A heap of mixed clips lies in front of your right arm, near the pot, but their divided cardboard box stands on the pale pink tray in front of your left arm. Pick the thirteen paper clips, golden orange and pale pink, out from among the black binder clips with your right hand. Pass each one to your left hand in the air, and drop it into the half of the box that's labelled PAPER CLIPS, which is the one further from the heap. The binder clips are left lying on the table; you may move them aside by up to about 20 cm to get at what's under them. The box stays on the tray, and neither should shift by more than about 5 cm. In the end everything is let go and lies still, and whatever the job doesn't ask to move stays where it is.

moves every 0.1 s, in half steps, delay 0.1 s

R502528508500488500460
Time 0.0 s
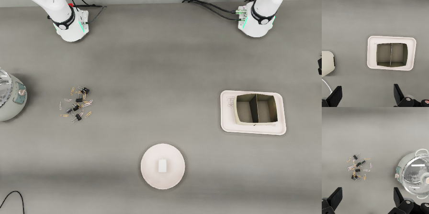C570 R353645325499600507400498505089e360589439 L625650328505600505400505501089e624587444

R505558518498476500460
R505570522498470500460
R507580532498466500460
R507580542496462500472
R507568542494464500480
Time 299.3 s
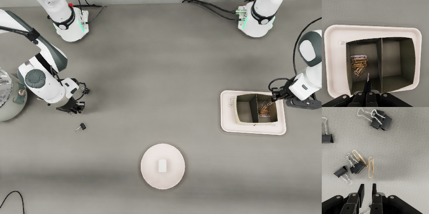C570 R386750335500600500600500506018e339607411 L614726336479598501402479505001e623590431

L500506494
L500506494
L502506494
L502506494
L502506494
L502506494
L500506492
L500504492
L500502492
L500500496
hold
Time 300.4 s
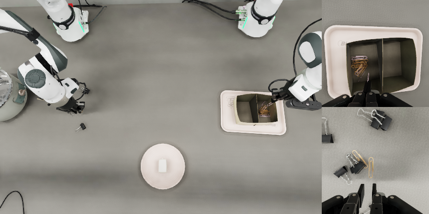C570 R386750335500600500600500506018e339607411 L615727336479598501402479505001e623591430

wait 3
R502516512 L500516502
R503532528 L498532502500498500499
R503542526 L498548502
R503546520 L498558500498496500499
R502542510 L496560496496494500499
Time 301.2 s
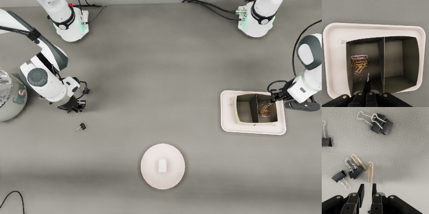C570 R386752337499600500600501508018e339607411 L615730336480598503402480505001e622592428

R506536502 L494556496494494502499
R506530500 L490542496494496502499
R506526498 L490534496494498502499
R506524496 L490526496494498504499
R506522496 L492522496492498504499
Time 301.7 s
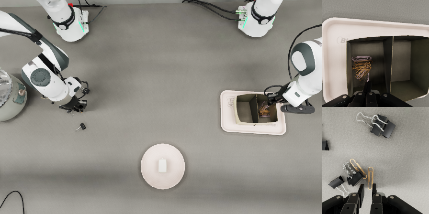C570 R386755339499600500600501508018e339608409 L615738337481598504402480502001e621594422

R506522494 L492518494492500504499
R506522494 L494520496492500502499
R506522494 L494522496494498502499
R506522494 L494520496494498502499
R506522494 L494518496494498502499
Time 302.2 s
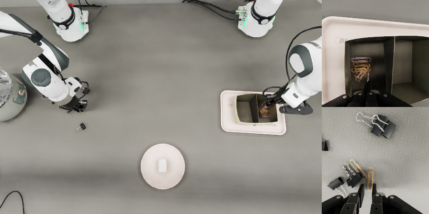C570 R386756339499600500600501508018e339608409 L615741337480598503402480501001e621595420

R506522494 L494514496492498502499
R506522492 L494510496492500502499
R506520492 L494508496492500502499
R506518492 L494506496494500504499
R506518492 L496506498494500504499
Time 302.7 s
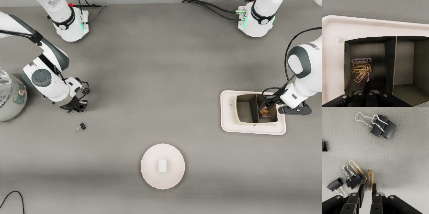C570 R386757339499600500600501508018e339609408 L615742336480598503402480501001e620596419

R506518492 L496506498494500502499
R506516492 L498506498
R506512494 L498504502
R504506494 L498502504
R502504498
